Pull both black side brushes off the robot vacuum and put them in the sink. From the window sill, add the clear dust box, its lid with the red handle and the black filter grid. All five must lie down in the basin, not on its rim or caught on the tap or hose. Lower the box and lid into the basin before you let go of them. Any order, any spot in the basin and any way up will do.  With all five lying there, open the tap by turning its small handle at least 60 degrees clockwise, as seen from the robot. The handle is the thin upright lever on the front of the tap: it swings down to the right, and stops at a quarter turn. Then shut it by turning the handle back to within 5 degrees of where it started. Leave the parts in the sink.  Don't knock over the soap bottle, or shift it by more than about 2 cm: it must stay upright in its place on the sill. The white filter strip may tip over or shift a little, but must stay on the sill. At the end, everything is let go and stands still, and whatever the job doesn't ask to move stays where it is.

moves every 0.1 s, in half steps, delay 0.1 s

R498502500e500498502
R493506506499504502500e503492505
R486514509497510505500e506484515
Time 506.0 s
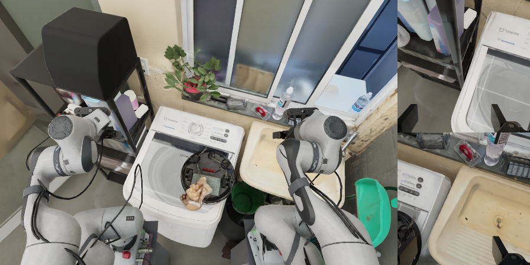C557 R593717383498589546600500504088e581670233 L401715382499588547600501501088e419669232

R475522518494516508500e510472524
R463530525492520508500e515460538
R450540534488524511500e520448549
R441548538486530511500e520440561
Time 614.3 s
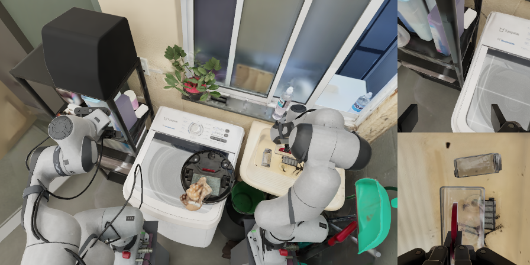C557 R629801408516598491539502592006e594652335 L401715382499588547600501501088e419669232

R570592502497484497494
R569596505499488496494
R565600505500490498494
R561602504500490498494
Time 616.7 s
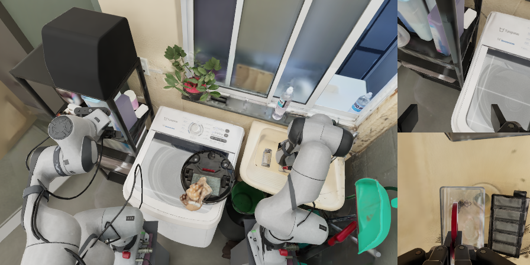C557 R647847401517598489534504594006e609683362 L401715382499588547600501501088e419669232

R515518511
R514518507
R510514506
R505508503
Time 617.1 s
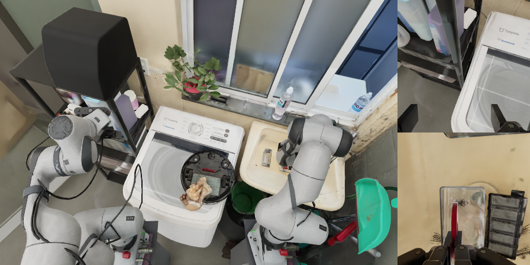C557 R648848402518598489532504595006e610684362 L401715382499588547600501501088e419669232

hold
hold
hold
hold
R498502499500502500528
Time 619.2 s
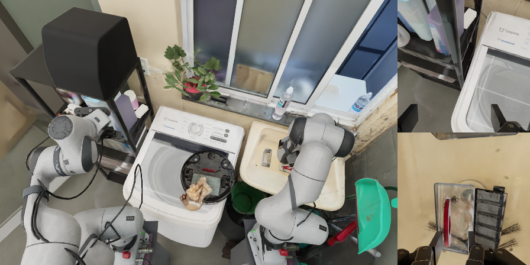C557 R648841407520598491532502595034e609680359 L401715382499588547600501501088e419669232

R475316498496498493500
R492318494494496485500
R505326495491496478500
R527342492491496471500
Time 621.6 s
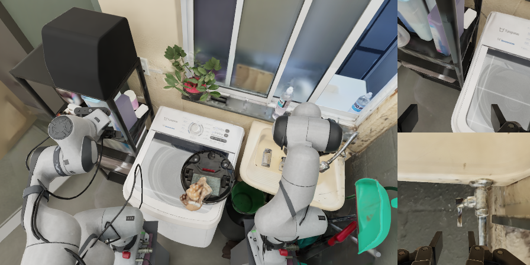C557 R688785402595527484516502599034e589668356 L401715382499588547600501501088e419669232

R522498499494498481500
R520498499494498481500
R521498501494498481500
R515500503494498485500
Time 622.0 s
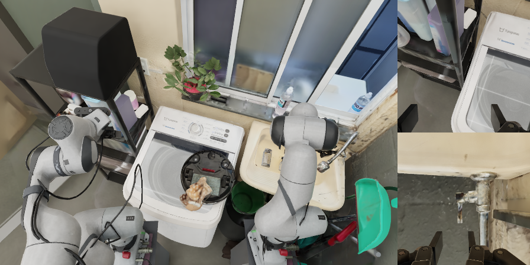C557 R691784401597519484516503599034e589671359 L401715382499588547600501501088e419669232

R509502504498498490500
R505500503498498492500
R503498503499500494500
hold
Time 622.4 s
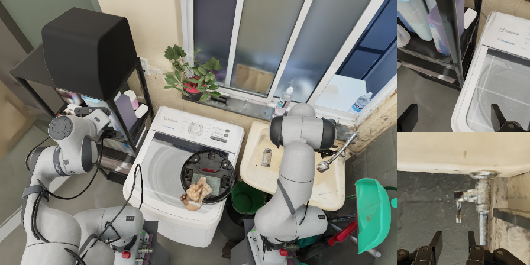C557 R693785401598516485515503599034e588673360 L401715382499588547600501501088e419669232

hold
hold
hold
R500504498
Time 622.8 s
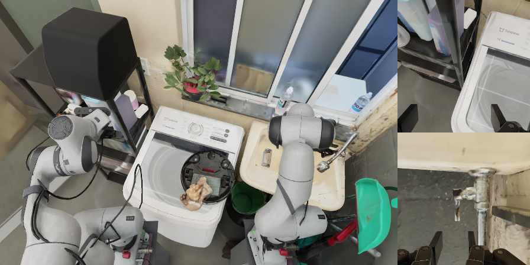C557 R693784402598514485514503599034e588674361 L401715382499588547600501501088e419669232

R499502496
hold
hold
hold
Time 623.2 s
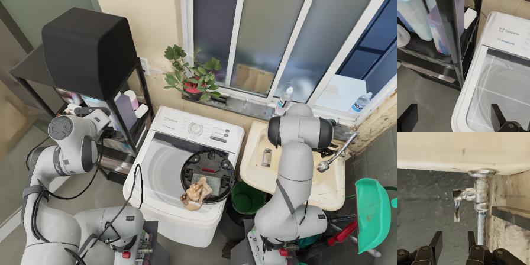C557 R693784402598513485514503599034e587675362 L401715382499588547600501501088e419669232

hold
hold
hold
hold
hold
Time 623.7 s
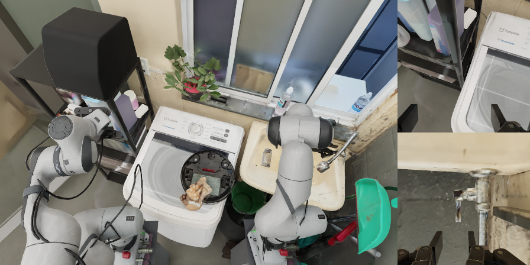C557 R693785402598514485515503599034e587675362 L401715382499588547600501501088e419669232

R523502495500492498492
R545504490499488496492
R559508488501484494495
R558516486499482496500
R541522490500486500500
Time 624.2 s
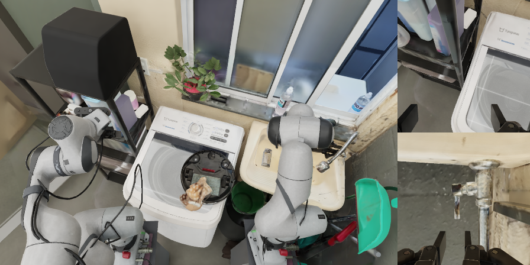C557 R698783401599509488512502599026e588675362 L401715382499588547600501501088e419669232

R533524492499490504500
R528522498499492504500
R527520502501492506500
R530520503501492506500
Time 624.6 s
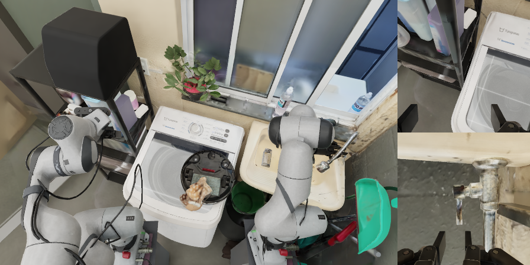C557 R703784399599508490510503600027e589677363 L401715382499588547600501501088e419669232

R530520503501494506500
R532520505499494506500
R532520505499494504500
R528520508499494504500
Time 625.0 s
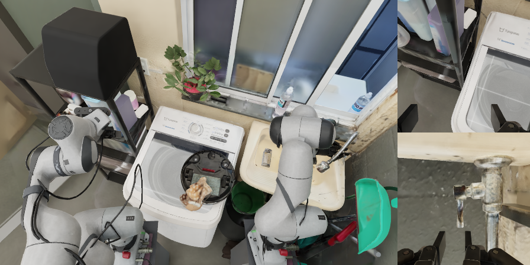C557 R706784398599508491509502600027e590677363 L401715382499588547600501501088e419669232

R522522507499494504500
R516522509499494506500
R514520509499494506500
R512518507501494506500
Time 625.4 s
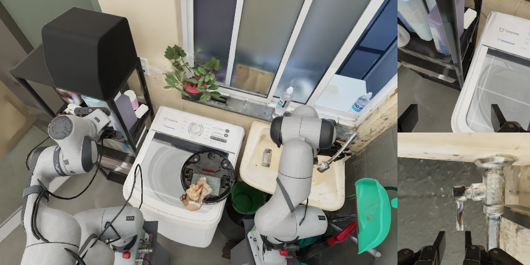C557 R707784398599508490509503600027e591678364 L401715382499588547600501501088e419669232

R512518507501494506500
R511516504501494504500
R509510502
R502506501
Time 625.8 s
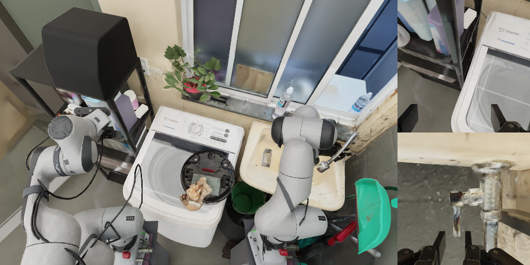C557 R709786399599510493507503600027e592679364 L401715382499588547600501501088e419669232

hold
R497500503
R497500503
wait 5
R498500500500500500474
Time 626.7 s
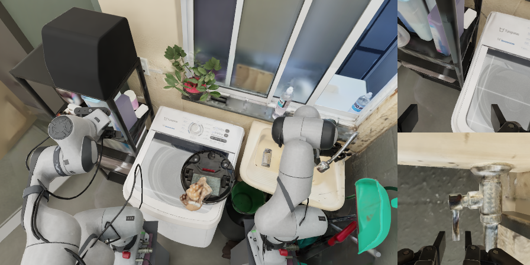C557 R709786399599510494506502600027e593679364 L401715382499588547600501501088e419669232

R498498500500500500474
R498498500500500500477
R500498498500500500488
R500498498500502500491
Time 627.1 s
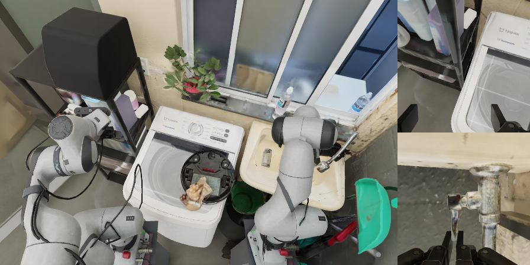C557 R709786399599510494506502600009e593679364 L401715382499588547600501501088e419669232

R500498498500502500491
R500498498500502500491
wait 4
R516498496500500502491
R534496494501498504491
R541500492502494510491
R550504493505488513491
R553510490508486519491
R551516490511486520491
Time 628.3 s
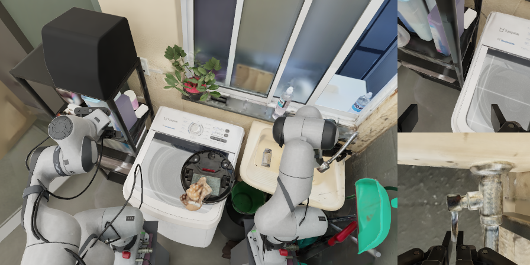C557 R712787399599512497503501600010e594678363 L401715382499588547600501501088e419669232

R541520490513490520491
R535522492513492520491
R531524491512496518491
R531528491514498517491
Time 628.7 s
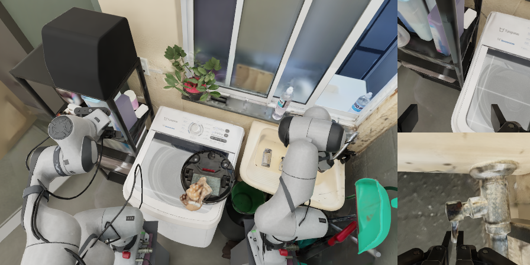C557 R717789398598520502499494600010e598677361 L401715382499588547600501501088e419669232

R529532491514500515491
R526536490511500514491
R522530491507500511491
R522534491504500509491
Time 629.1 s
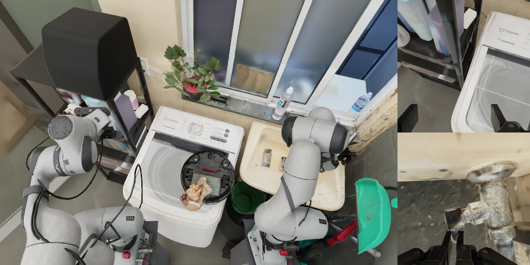C557 R719791398597525503500487599010e601676360 L401715382499588547600501501088e419669232

R522538491502500508491
R522540491500500508491
R522544491499498506491
R522550491497498507491
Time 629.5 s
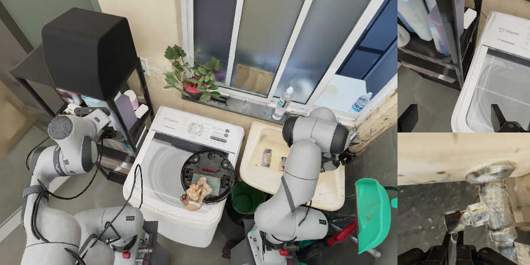C557 R719792397596527503501484599010e602677360 L401715382499588547600501501088e419669232

R524554488497498505491
R522554489495498505491
R522552489495498505491
R520550489495498505490
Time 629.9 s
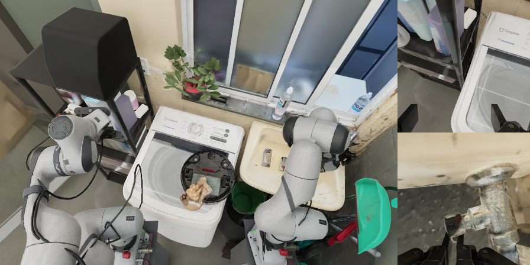C557 R720793397596527503502483599010e602677360 L401715382499588547600501501088e419669232

R521548491495498505490
R521548491493498506490
R521546491493498506490
R519546492493498506490
R519546492493498506490
R519546492493498506490
R503514497493498506490
R488484503493498506490
R475468506493496504490
R461452509491496504490
R449446512487494499490
R442446514485494495490
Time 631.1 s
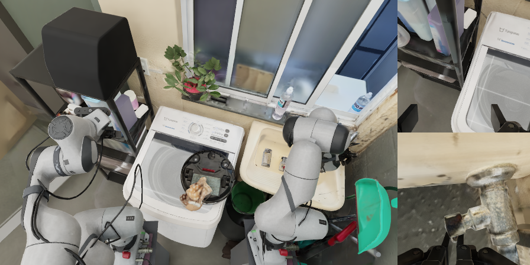C557 R719792397596527503501485599010e601676360 L401715382499588547600501501088e419669232

R439454512482494492491
R439462512481496490491
R443472509481498490491
R445480509483500490491
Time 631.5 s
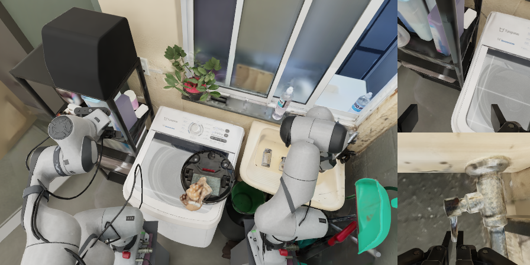C557 R715788398597523503499491600010e598674360 L401715382499588547600501501088e419669232

R448486508486502491491
R452490507486504491491
R456492506488504491491
R458496504489506490491
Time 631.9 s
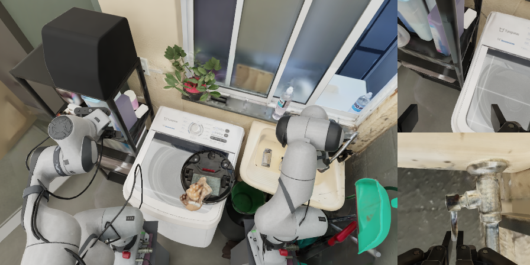C557 R711787399598518500500497600010e595675361 L401715382499588547600501501088e419669232

R460496503492506492491
R462498503492506494491
R464500502492508494491
R464500502494508493491
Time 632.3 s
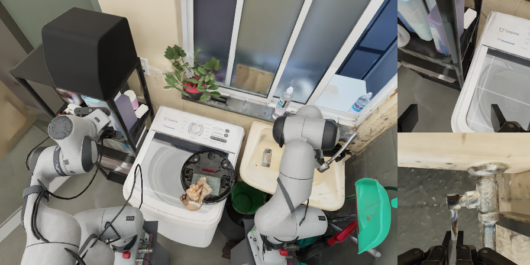C557 R709786399599514498502500600010e593677362 L401715382499588547600501501088e419669232

R464502502494508493491
R460504503494506493491
R456504504495504495491
R454504505495504497491
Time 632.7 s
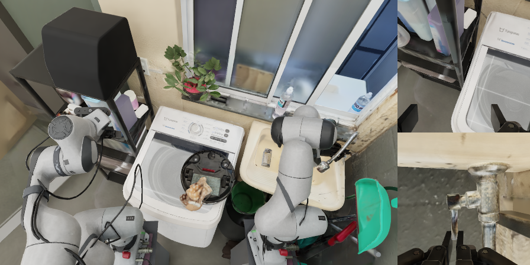C557 R709786399599511495505500600009e592678364 L401715382499588547600501501088e419669232

R451504503
R448506504
R448506504
R448506504
